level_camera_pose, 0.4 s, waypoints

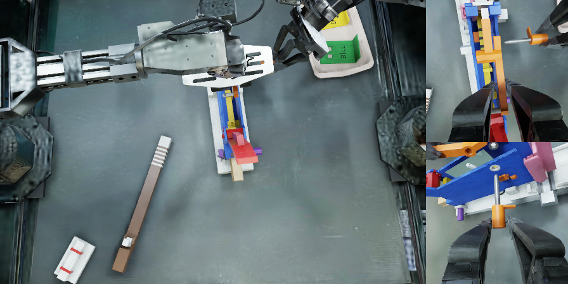R 122 746 355, -68 60 -42, -7 52 85, 15. L 35 688 292, 15 95 26, 98 -17 8, 8. Camera 874, -1 97 24, 100 1 0
R531686339432560458493552585015 L509672323515595526598483508008

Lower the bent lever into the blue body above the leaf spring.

R531686339432560458493552585000 L509674324519597516597479509000
